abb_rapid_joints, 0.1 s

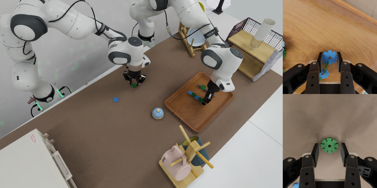R joints 65 15 -10 -122 4 134 -73, 311 43 21, -4 -3 -100, 80 59 -5, 42. L joints -26 34 13 -91 -27 125 -17, 688 267 31, 1 -26 -97, 39 -89 24, 32. Camera 877 -376 957, -42 36 -83, 65 76 -1
T_ROB_R: MoveAbsJ [64.6,15.4,-10.3,-121.6,3.6,134.3,-72.7], vmax, fine, tool0;
T_ROB_R: g_MoveTo 41.9;
T_ROB_L: MoveAbsJ [-25.9,34.2,13.2,-91.2,-27.1,124.9,-16.7], vmax, fine, tool0;
T_ROB_L: g_MoveTo 31.9;

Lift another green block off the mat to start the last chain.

T_ROB_R: MoveAbsJ [64.7,15.3,-10.3,-121.8,3.5,134.4,-72.5], vmax, fine, tool0;
T_ROB_R: g_MoveTo 42.0;
T_ROB_L: MoveAbsJ [-25.8,33.5,13.2,-91.8,-27.6,124.8,-16.4], vmax, fine, tool0;
T_ROB_L: g_MoveTo 0.3;
